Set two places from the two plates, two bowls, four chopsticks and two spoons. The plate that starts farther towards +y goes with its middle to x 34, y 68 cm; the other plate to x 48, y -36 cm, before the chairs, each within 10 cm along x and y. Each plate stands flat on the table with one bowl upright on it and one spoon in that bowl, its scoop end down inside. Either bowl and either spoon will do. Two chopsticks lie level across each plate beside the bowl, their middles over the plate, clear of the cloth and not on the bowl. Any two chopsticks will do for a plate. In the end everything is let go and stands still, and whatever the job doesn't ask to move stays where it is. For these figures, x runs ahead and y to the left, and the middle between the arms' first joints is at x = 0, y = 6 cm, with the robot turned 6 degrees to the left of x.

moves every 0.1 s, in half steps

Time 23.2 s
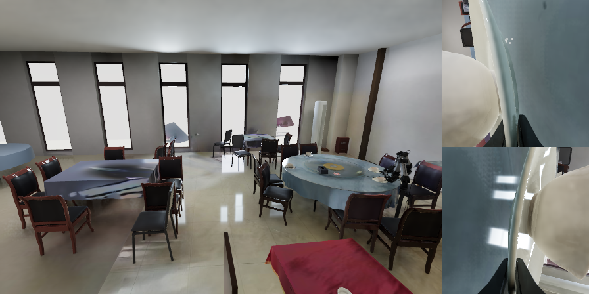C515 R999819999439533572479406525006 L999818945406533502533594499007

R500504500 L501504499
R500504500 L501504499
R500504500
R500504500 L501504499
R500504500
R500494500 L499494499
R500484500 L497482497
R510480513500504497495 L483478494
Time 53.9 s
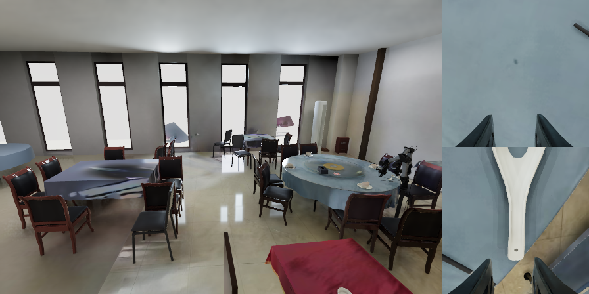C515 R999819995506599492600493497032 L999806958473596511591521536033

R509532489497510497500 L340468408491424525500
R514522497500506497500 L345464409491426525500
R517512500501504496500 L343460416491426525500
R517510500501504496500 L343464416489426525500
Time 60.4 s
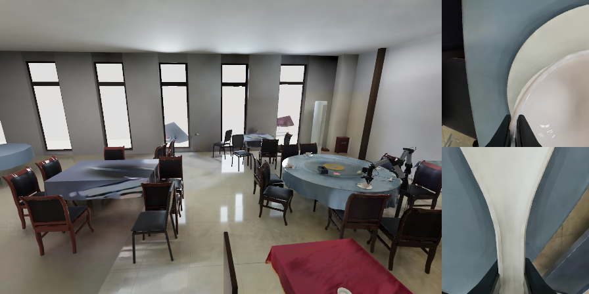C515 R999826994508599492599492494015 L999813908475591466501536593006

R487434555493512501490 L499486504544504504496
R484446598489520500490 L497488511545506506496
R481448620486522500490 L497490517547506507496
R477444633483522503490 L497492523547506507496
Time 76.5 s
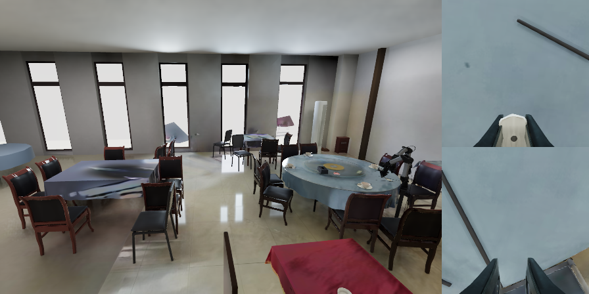C515 R999811999502600502590497543022 L999809959502595530598492520017

R486540378525452520500 L328442460523428517490
R482550408520464517500 L329442456520430520490
R473554433516474516500 L328444451518430521490
R472556469510488513500 L326442447517430523490
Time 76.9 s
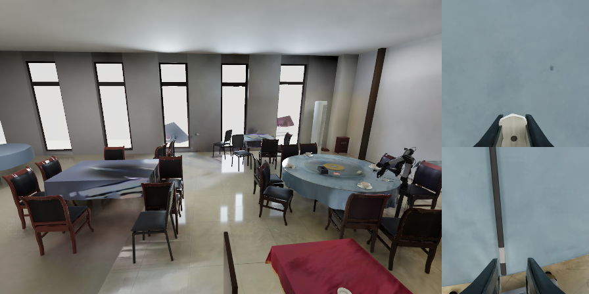C515 R999818985495599511576497565022 L999806947486594532580492559017

R470556493508496511500 L325438446517430526490
R475540500504498510500 L319434449515430527490
R482528501504500507500 L311428451514428531490
R490522504504500504500 L306430450511428531490
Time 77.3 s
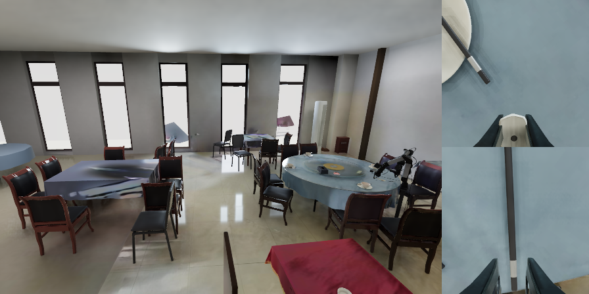C515 R999821984491599511576499565022 L999803936471592527554493584016

R493520507506500503500 L308434443508426531490
R496520507506500503500 L308432437506426531490
R496520507 L306430433503424531490
R499518507 L308428429503424531490
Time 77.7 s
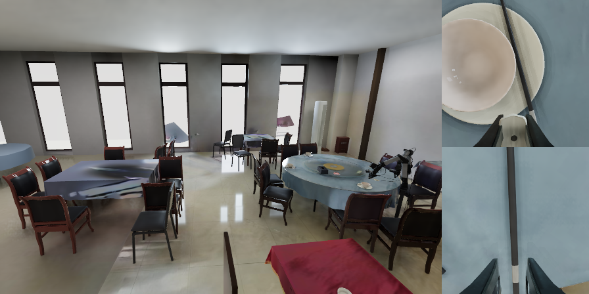C515 R999823984490599513576499565022 L999800927457589515521494598016

R500514506 L312428422500422531490
R500506503 L326438419499424527490
L339444417496426524490
L376474429496440521490
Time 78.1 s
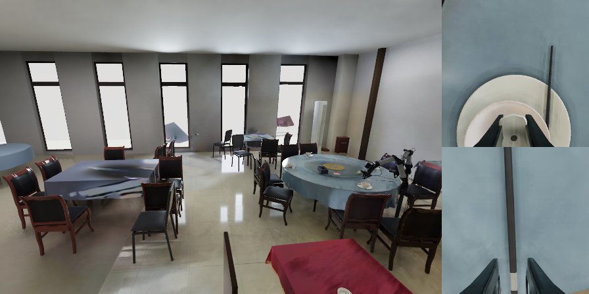C515 R999824985489598514576499565022 L999797918448586499487494599016

L408498439493450518490
L448528456493466516490
L459538473494476517490
L463524483497484520490
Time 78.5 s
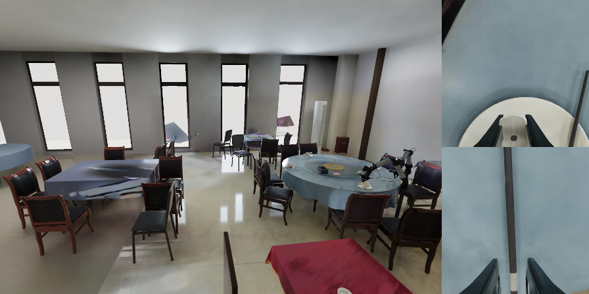C515 R999824985489598514576499565022 L999808913451586489473497596016

L469516486499488521490
L466492489497492523490
L466478489496492521490
L468470490496492518490
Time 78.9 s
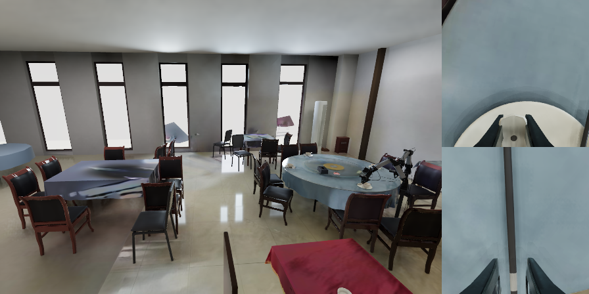C515 R999824985490598514576499565022 L999813913448585489472495596016

L470468490496494516490
L475472489496494513490
L476472490494494511490
L476474490494494511490
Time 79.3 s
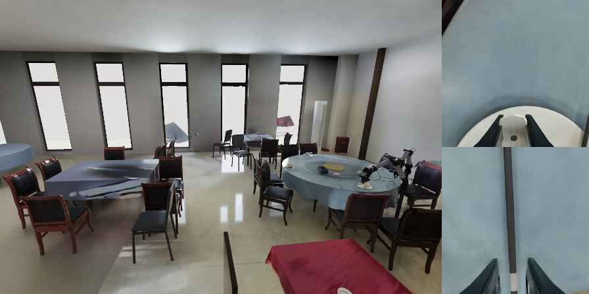C515 R999824985490598514576499565022 L998812912447584488470496595016

L479474493497496511490
L480476497499498510490
L486482500501498507490
L490484501
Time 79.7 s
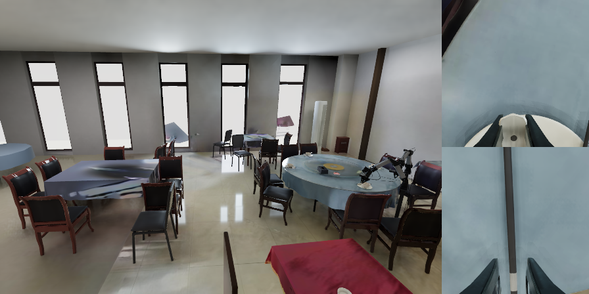C515 R999824985490598514576499565022 L996810912444582486469496595016

L494490500
L497494500
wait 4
R499512499 L501510501
R497526500500496500500 L501522501
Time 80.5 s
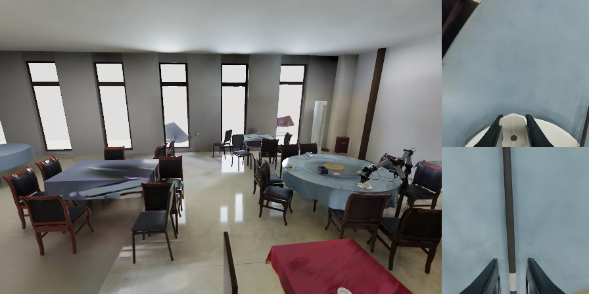C515 R999824985490598514576499565022 L995809912443581486469495595016

R496538499 L501530501
R493550499 L503538500
R492544497 L508542500
R489534497 L514542497499502493490
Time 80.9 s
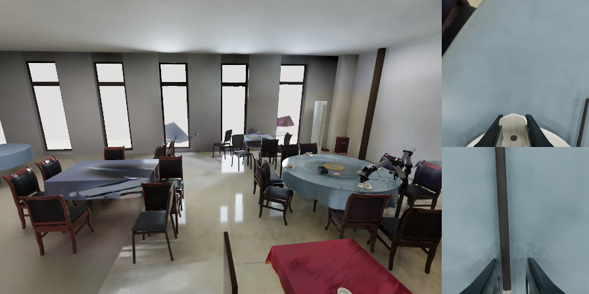C515 R999830986491598515575497566022 L993810913441580487469493595016

R487526496 L516538496497502492490
R487524496 L516536496497500492490
R490520499 L517536497497502492515
R492516500 L516536496497502492515
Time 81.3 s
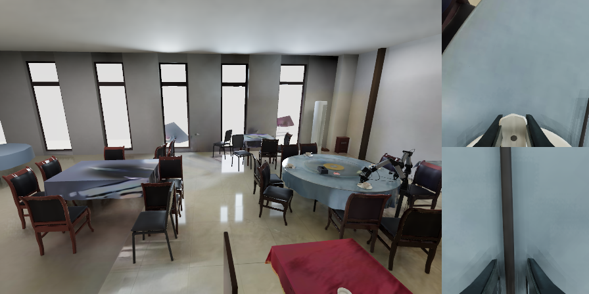C515 R999832985490598514575498566022 L994811912442580486469494595023

R492510500 L516530496499500493513
R493508499 L511522497
R494510500 L506510500
R494510500
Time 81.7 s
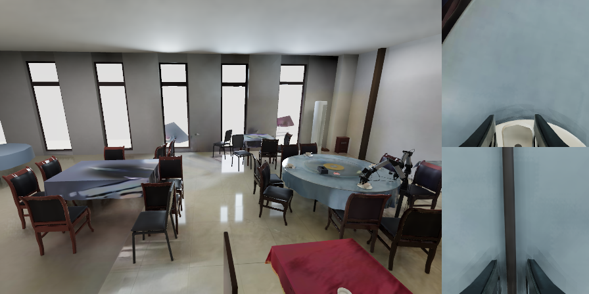C515 R999833985490598514575498566022 L995814912444581486469495595030

R494508500
R497506500
R497506500
R497506497
R497506497 L501482501
R497506497 L501462501
R497506500500498500478 L503428500
R497506500500498500478 L500392500
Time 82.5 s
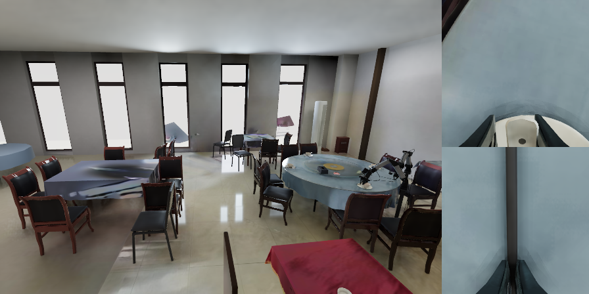C515 R999833985489598514574499567007 L997814912446583485469497595030

R501506501499500499492 L514380509501502504500
R503506500500500497494 L531382517501504507500
R503506500500500497495 L578418530501508501493
R503506500500500497495 L616460543499512496493
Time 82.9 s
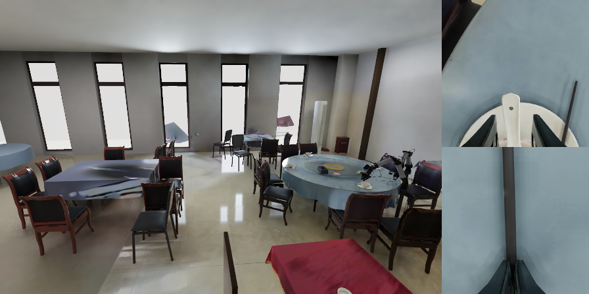C515 R999833985489598514574499567006 L999801915444582488472495596026

R503488500 L648492550497514489495
R503470500 L655498551497514492500
R504444501 L651490550497512494500
R504420504 L647484549499510499500
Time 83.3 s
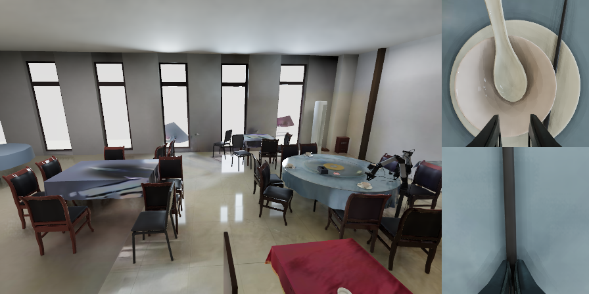C515 R999832985491599515574496567006 L999805924450586493483498598023

R514412525499504501495 L644482549499510499500
R524408547497508506495 L648488544499508499500
R546416586497514506495 L650494540497508497500
R569430615499518504495 L650496537496506496500
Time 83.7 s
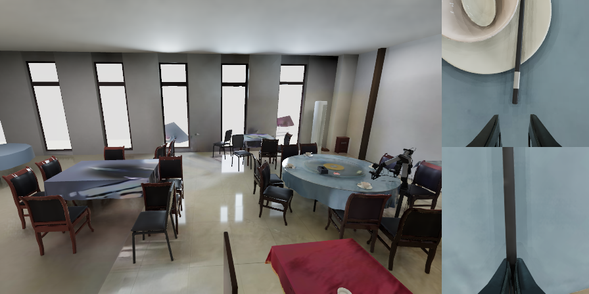C515 R999823994492599515577497563006 L999806935453588498494499600023

R577440632500518503495 L650498534494504494500
R575440632499518504495 L650498532494502494500
R565440630499516507495 L651500527494502494500
R562442633497516506495 L651500525493502496500
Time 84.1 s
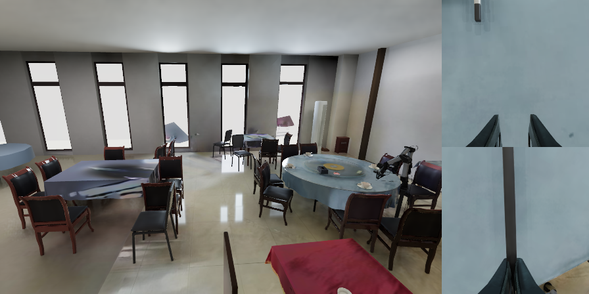C515 R999817999493599516585497552006 L999808946457590503504499600023

R562446636499514504495 L648500522493502496500
R563448637500512503495 L644504523490500496500
R562450636501510501495 L641504526489500497500
R559450636500508500495 L641502534490500496500
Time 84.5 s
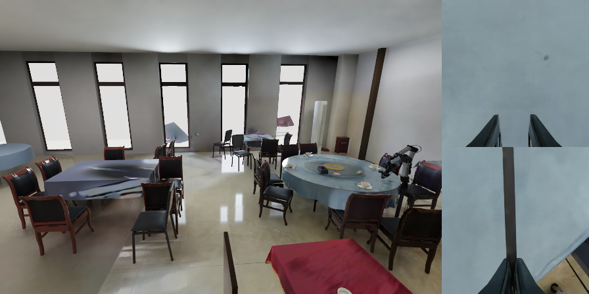C515 R999811999495598516593499538006 L999811954461592504513501599023

R552452637500506500495 L644500534492502494500
R546450637500504500495 L644502532490502493500
R529442640501502504495 L646504530489504494500
R518442643503502506495 L644504529486504494500
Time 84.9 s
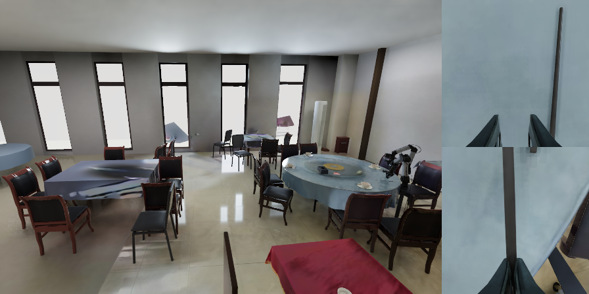C515 R999806999498599516597497526006 L999814964465594507520501598023

R514450644503502503495 L637502524486504494500
R514452644503504503495 L629500522484504496500
R511476636501504504495 L593510506484504499500
R508500627501506504495 L565522497484502501500
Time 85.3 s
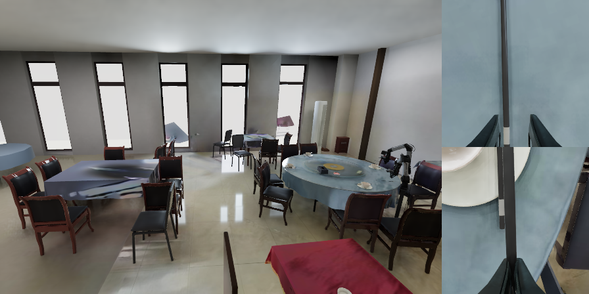C515 R999804999500599516598497518006 L999817972470595508526500597023

R501538598 L521532482484500504500
R491564579504502504495 L497536480486498506500
R479566552508500509495 L489520483490498504500
R472560540511500511495 L492506486493498504500
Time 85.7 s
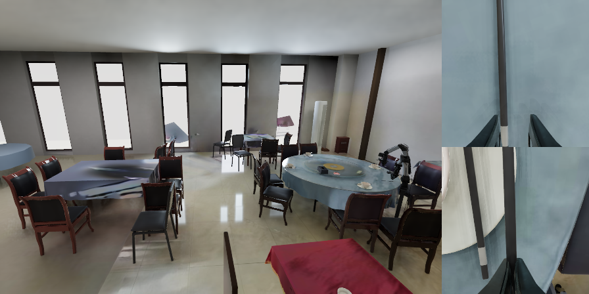C515 R999818999503599512599495516006 L999822972470595505526503597023

R470544527514498511495 L492500483493500504500
R472534520511498509495 L490498482493500504500
R477512517510500510495 L489498483491500506500
R479494515508500509495 L489498480491500506500
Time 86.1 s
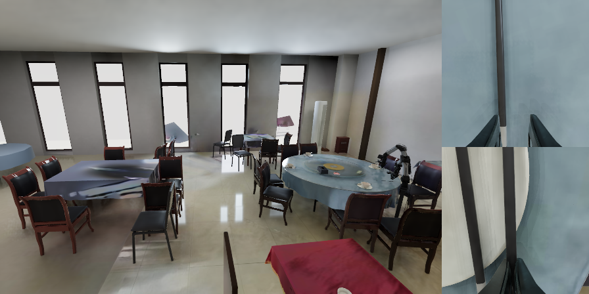C515 R999826999502599513599496516006 L999822972470595505526503597023

R483484511508500509495 L490498482491500506500
R486482508507500507495 L490498484493500504500
R486482506506500506495 L492498489494498503500
R489482503504500504495 L494498491
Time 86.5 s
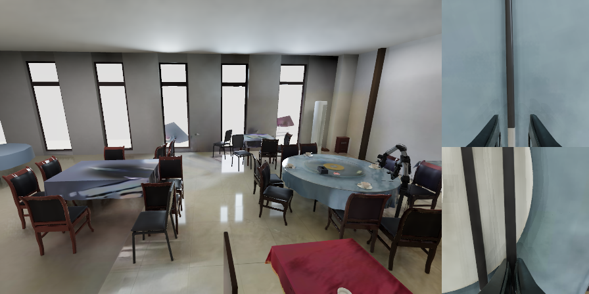C515 R999826999501599515599497516006 L999822970469595502525506596023

R490482501 L499498496
R492482503
R493484504
R496484504
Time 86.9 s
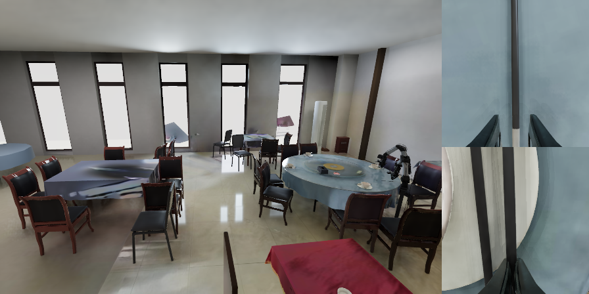C515 R999825999500599516599498517006 L999822969468595501525508597023

R497488503
R499494501
hold
hold
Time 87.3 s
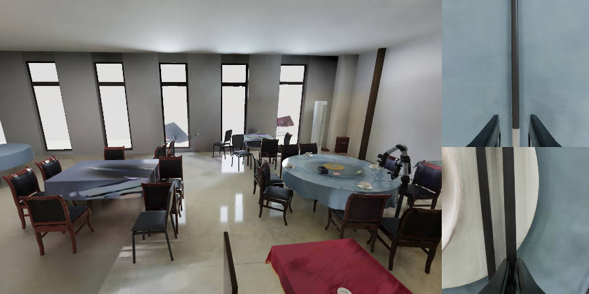C515 R999824999499599517599498516006 L999822969468595501525508597023

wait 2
R501508501 L500512503
R501518501 L497526503
R501524501 L496540501
R503530500 L493550499
R503530497 L492546497
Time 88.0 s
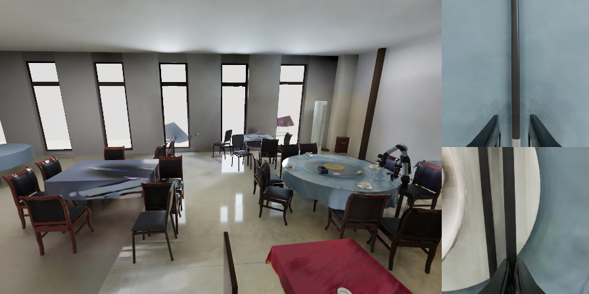C515 R999824999498598518599499516006 L999827969468595500525508597023

R506530494 L494536503
R506528494 L497528506
R507526493 L497524506
R507526493496500499514 L496520501
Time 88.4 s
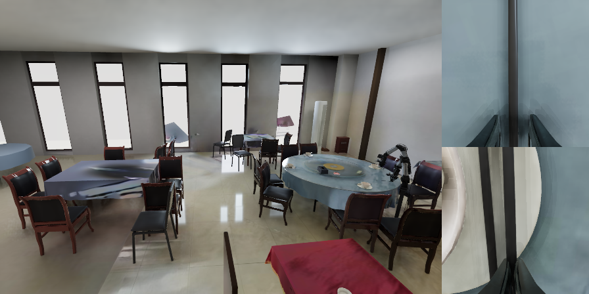C515 R999824999498598519599499516006 L999830969468595501524507597023

R507526493494500497509 L496516499
R507522493494500497506 L497512500
R506512497 L497510500
L496510499
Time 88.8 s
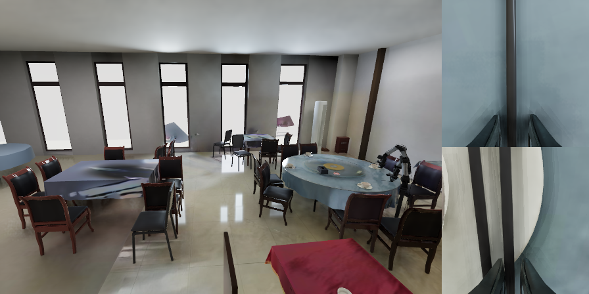C515 R999827999499599516599498516015 L999831969469595501524507597023

L497508497
L497506497
L497506497
L497506497
L497506497
L497506497
R501480499 L497506497
R503462500 L497506497
R506420500 L497506497499502501478
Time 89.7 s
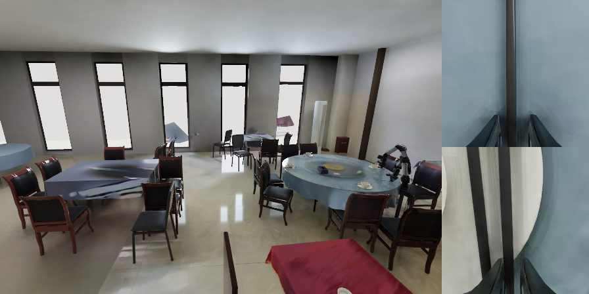C515 R999827999500599514599498516015 L999831970469595502524506597016

R507380501 L497506497499502501478
R511338494507500504540 L496506493497502503492
R521324476506500503540 L496504493497500503495
R531338455500500500527 L496504493497500503495
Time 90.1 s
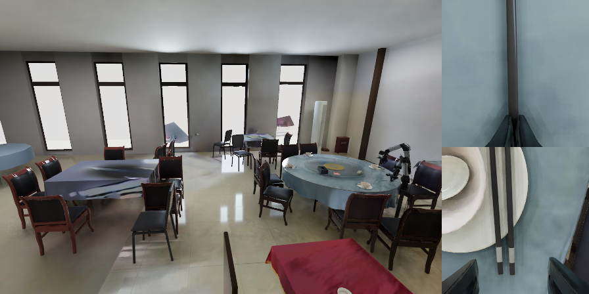C515 R999805999497598519599500516055 L999831970469595503525505597006

R538358445496500496506 L496504493497500503495
R534396449492498494500 L496486493
R528422458492498494500 L494468491
R520452472494500494500 L493442490
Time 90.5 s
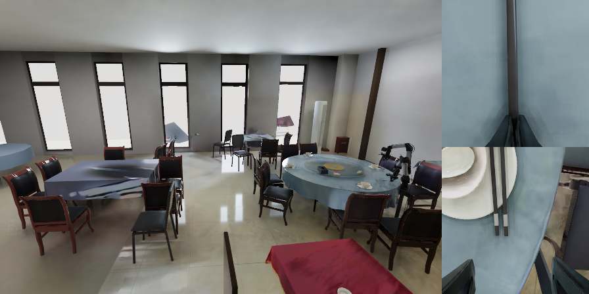C515 R999790999498599517599499516059 L999831969469595501525507597006

R513470482 L490416490
R509476492 L467412493
R504476499 L445410501508496497495
R503476503 L402422495510494496495
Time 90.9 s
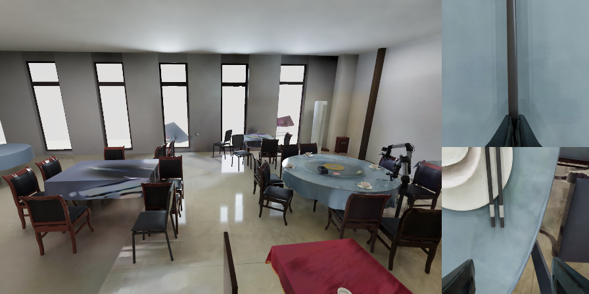C515 R999789999500599514599498516059 L999825965467594496523512597006

R501474504506500503500 L373436488510492496495
R500476506506500503500 L357444487511494497495
R499484504 L356446497517498497495
R501494501 L357446507521500499495
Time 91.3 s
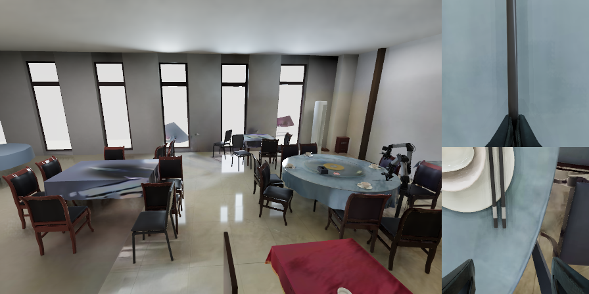C515 R999786999498599517599499516059 L999821956469594489514516598006

L353448511523502500495
L349450512523502503495
L344450511520504506495
L342448508518506507495
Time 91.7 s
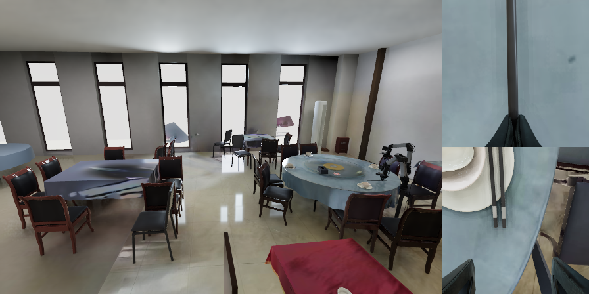C515 R999786999498599517599499516059 L999819951472595489508514599006

L337446507517506509495
L335446504518506510495
L333444505517506511495
L329438512518506513495
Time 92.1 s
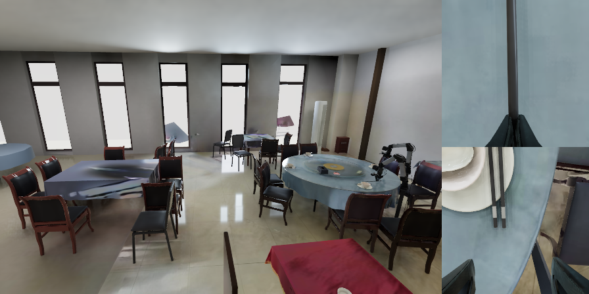C515 R999786999498599517599499516059 L999817943473595487503514599006

L323438518520506514495
L326448512517506511495
L330456505513506510495
L356464508511506509495
